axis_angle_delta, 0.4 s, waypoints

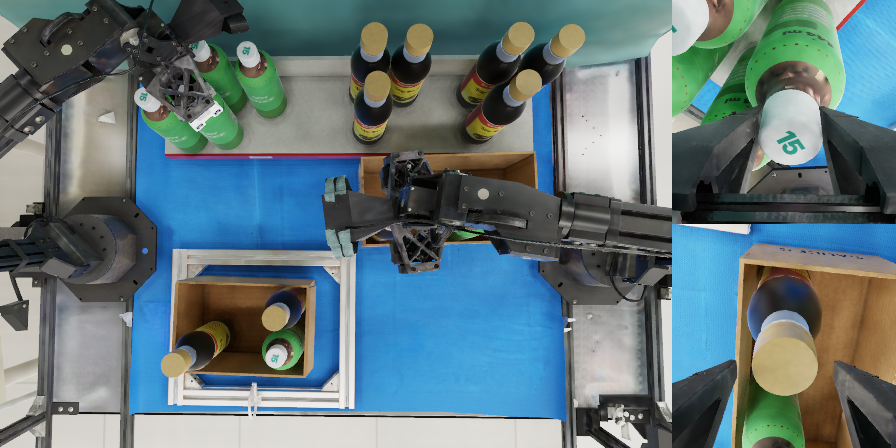R 49 -70 248, -2 17 -99, 99 13 0, 54. L 227 230 252, 0 0 -100, -76 -65 -1, 28. Camera 3 2 870, 6 2 -100, 0 -100 -2

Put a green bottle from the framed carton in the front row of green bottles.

right position: 0.0 0.0 -2.5; rotation: 0.78 0.10 0.62 0.1; gripper: 5.4
left position: 0.0 -0.1 -1.8; rotation: -0.80 0.04 -0.59 0.1; gripper: 0.0
